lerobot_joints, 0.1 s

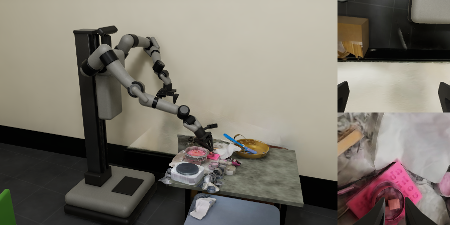R joints -36 -7 -11 -39 -38 29 -27, 664 -134 44, 57 6 -82, 66 -63 41, 20. L joints -54 74 -74 -141 -6 57 -58, 303 182 167, -1 0 -100, -100 0 1, 89. Camera 976 -1732 844, -31 89 -34, 94 33 0
{"right_j1.pos": -35.5, "right_j2.pos": -7.2, "right_j3.pos": -10.5, "right_j4.pos": -38.8, "right_j5.pos": -38.0, "right_j6.pos": 28.5, "right_j7.pos": -26.8, "right_grip.pos": 22, "left_j1.pos": -53.6, "left_j2.pos": 74.0, "left_j3.pos": -74.4, "left_j4.pos": -141.0, "left_j5.pos": -6.1, "left_j6.pos": 57.4, "left_j7.pos": -57.6, "left_grip.pos": 99}

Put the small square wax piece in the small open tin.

{"right_j1.pos": -35.5, "right_j2.pos": -7.2, "right_j3.pos": -10.5, "right_j4.pos": -38.8, "right_j5.pos": -38.0, "right_j6.pos": 28.5, "right_j7.pos": -26.8, "right_grip.pos": 21, "left_j1.pos": -53.4, "left_j2.pos": 73.8, "left_j3.pos": -74.7, "left_j4.pos": -141.2, "left_j5.pos": -6.2, "left_j6.pos": 57.9, "left_j7.pos": -57.3, "left_grip.pos": 99}
